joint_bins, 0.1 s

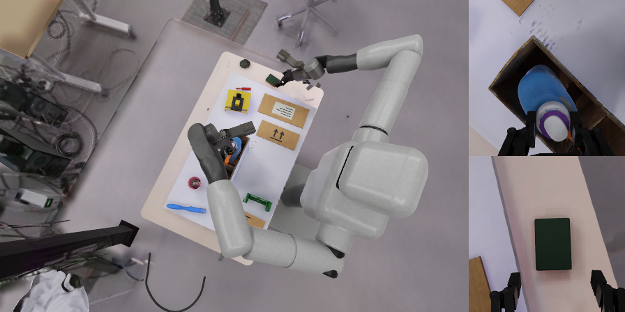R joints 60 93 -98 -106 106 18 -24, 358 -484 52, 48 -12 -87, -23 -97 0, 70. L joints -112 9 124 -68 -54 -5 -74, 417 -20 242, -25 -25 -94, -70 72 0, 33. Camera 313 192 1240, 8 -17 -98, -91 -42 0

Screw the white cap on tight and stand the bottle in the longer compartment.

128 128 128 128 128 128 128 247 130 128 129 127 129 127 131 0
